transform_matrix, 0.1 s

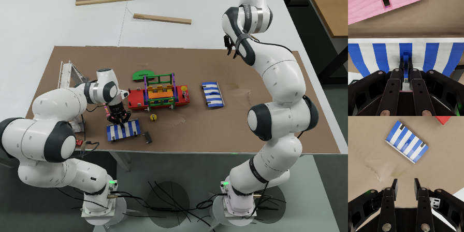R 591 -319 317, -1 0 -100, 68 74 -1, 33. L 300 269 41, -45 -12 -89, 26 -97 0, 9. Camera -189 -7 1126, 46 -1 -89, 0 -100 2
right matrix: -0.736 0.677 -0.007 0.591 0.677 0.736 -0.001 -0.319 0.004 -0.005 -1.000 0.317; gripper: 0.033
left matrix: 0.856 0.256 -0.448 0.300 0.228 -0.967 -0.117 0.269 -0.463 -0.002 -0.886 0.041; gripper: 0.009

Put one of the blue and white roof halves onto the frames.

right gripper: 0.032
left matrix: 0.870 0.222 -0.440 0.301 0.190 -0.975 -0.116 0.270 -0.455 0.018 -0.890 0.078; gripper: 0.000
